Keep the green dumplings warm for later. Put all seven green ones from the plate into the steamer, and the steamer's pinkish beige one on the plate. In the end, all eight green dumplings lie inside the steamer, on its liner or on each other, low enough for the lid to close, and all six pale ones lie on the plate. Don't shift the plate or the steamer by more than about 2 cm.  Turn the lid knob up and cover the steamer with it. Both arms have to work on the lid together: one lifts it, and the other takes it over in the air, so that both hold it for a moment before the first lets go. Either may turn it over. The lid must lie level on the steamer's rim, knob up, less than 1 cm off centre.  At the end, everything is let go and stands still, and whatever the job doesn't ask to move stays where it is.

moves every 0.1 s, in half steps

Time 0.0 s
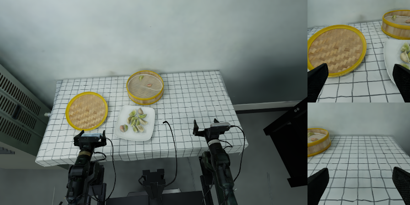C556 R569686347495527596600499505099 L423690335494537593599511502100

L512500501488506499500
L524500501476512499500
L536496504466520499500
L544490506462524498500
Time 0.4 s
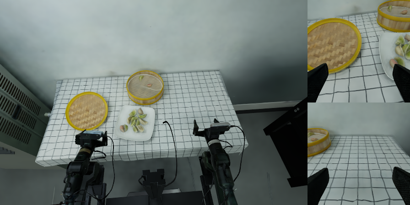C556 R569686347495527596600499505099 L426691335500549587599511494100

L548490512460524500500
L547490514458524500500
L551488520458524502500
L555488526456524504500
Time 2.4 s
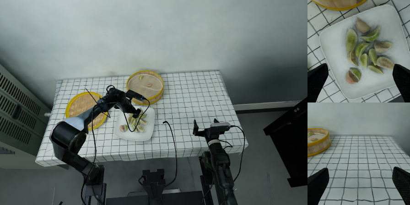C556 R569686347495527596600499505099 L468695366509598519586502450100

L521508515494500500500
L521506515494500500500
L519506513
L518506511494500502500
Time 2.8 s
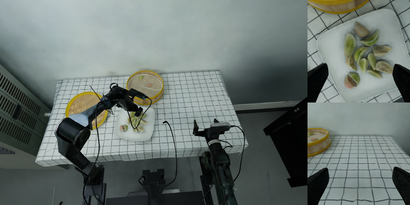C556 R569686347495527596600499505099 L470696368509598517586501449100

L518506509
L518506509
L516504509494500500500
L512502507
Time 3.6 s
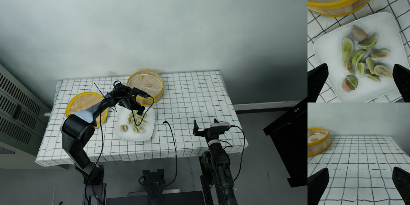C556 R569686347495527596600499505099 L473697370508599514586500449100

hold
hold
hold
hold
L492518510498506504495
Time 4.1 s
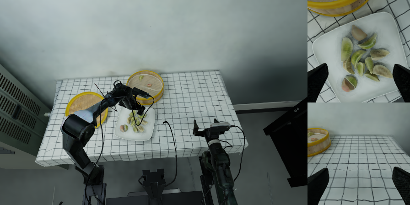C556 R569686347495527596600499505099 L473697370509599514586500449099

L483534521494510506495
L475552531490516508492
L468560537488518509492
L471566533490516510492
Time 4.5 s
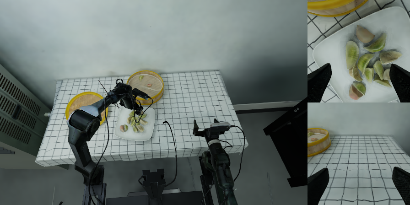C556 R569686347495527596600499505099 L470706375505600507582500442088

L477564527492514508492
L485546517494510504492
L491540514498504502492
L495534512502502500492
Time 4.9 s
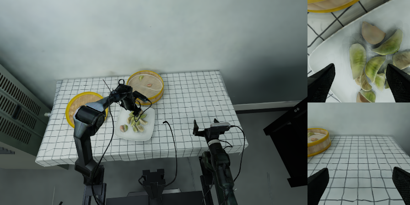C556 R569686347495527596600499505099 L468714376502600502578499438076

L497534512504500498492
L498528508504500498492
L496528502502500500492
L494526500500500500492
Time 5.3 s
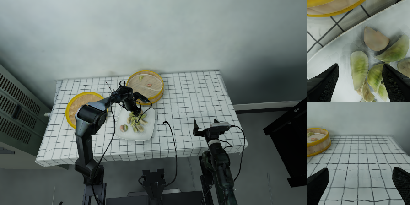C556 R569686347495527596600499505099 L468718378503600504578500438066

L494526498500500500492
L494526498500500500492
L494524500500498500492
L494524500500498500492
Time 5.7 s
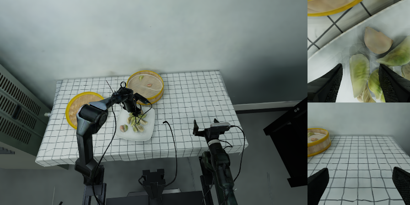C556 R569686347495527596600499505099 L468721378503600503578500438054

L494520498500498500492
L494516498500500500492
L494512498500500502492
L492508498500500502492
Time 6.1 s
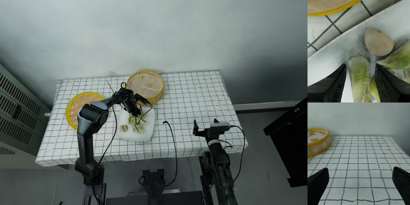C556 R569686347495527596600499505099 L468723378503600503578499438041

L494506498500500500492
L494506498500500500492
L494506498500500500492
L494504498500500500492
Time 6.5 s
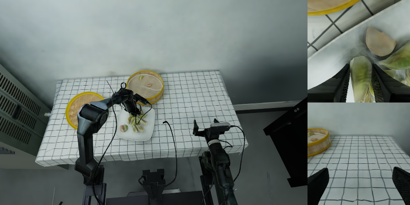C556 R569686347495527596600499505099 L468723378503600503578500438031

L496504498500500500492
L496504496500500500492
L498502496500500502495
L498502498500500502495
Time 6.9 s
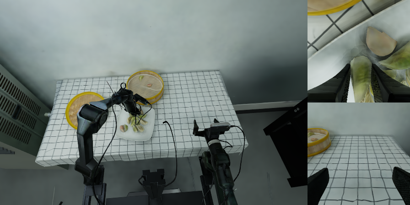C556 R569686347495527596600499505099 L468723378504600504578500438029

L498502496498500502506
L498502498
L498502498
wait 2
L498478498
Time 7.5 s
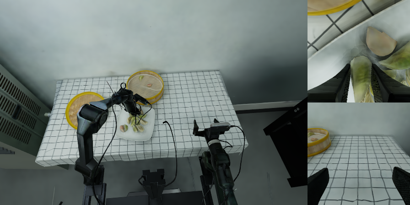C556 R569686347495527596600499505099 L468723378504600504578500438029

L498454498
L500428500502496498500
L504404508506492496500
L509392526512488493500
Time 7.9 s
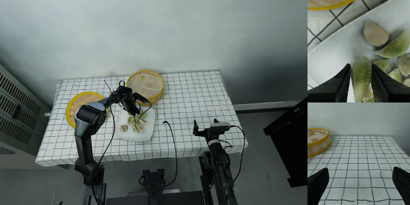C556 R569686347495527596600499505099 L467716376503600502579499439029

L508392536514486493500
L510400552516486491500
L511408563518486491500
L515422577520486491500
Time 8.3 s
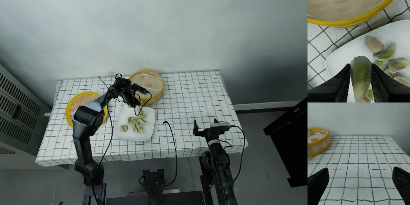C556 R569686347495527596600499505099 L469704382505600508582500443029

L518438583521484489500
L518460589518486491500
L518474591516486491500
L518486593516488491500
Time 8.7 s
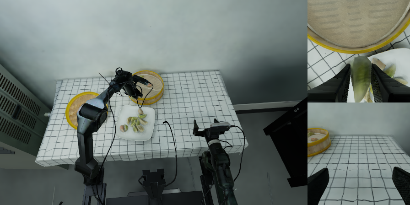C556 R569686347495527596600499505099 L472699397509598517586501449029

L520492591516488491500
L518504587516486491500
L518514585516486491500
L513504561514490491500
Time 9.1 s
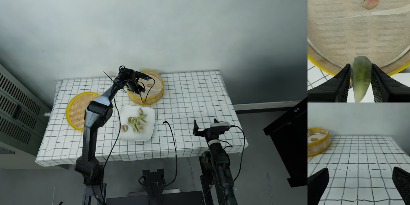C556 R569686347495527596600499505099 L475704408510597522589501455029

L510510550510490494500
L508512542506488496500
L508516542504488496500
L507506530502490496500
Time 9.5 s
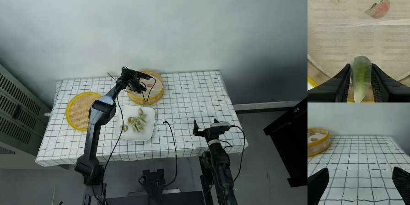C556 R569686347495527596600499505099 L476710414510597522591500459029

L505502520502494498500
L503500516504494498500
L503500514504496496500
L503498514506496496500
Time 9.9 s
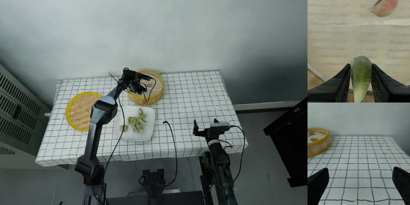C556 R569686347495527596600499505099 L476714414509597521592500461029

L505498516506496496500
L503498516506496496500
L503502514506496496500
L505500514506496496500
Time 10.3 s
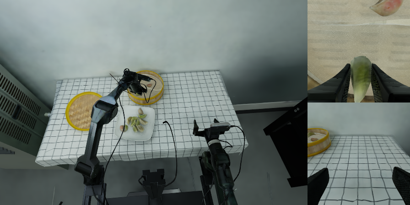C556 R569686347495527596600499505099 L476717415509597521592500462029

L503494514506498496514
L503490512506498496512
L503488512506498498507
L503486512506498498500
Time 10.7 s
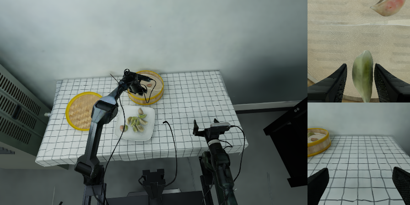C556 R569686347495527596600499505099 L476717415509597521592500462041

L503486512506498496500
L503484512506498496500
L504486510
L504488508
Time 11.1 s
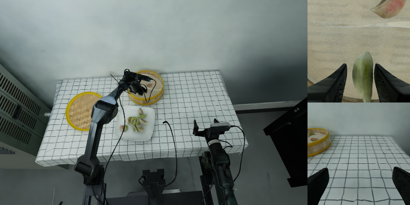C556 R569686347495527596600499505099 L476717415509597522593500462041

L502488506
L502488504
L502490504
L502490504
L500492502
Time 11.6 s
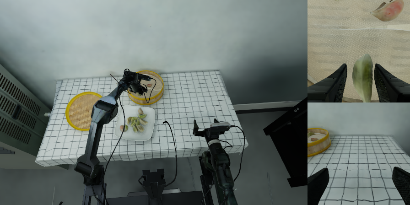C556 R569686347495527596600499505099 L476717416509597523593500463041

L500496500
hold
hold
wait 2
L498480498500504500510
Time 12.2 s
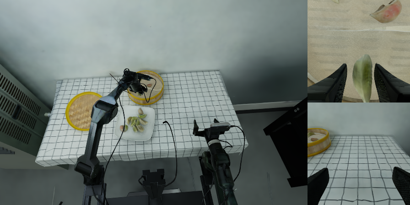C556 R569686347495527596600499505099 L477716416510597524593500463041

L498460498502508498510
L502446500510520494500
L506440502517532489495
L516452509521540485495
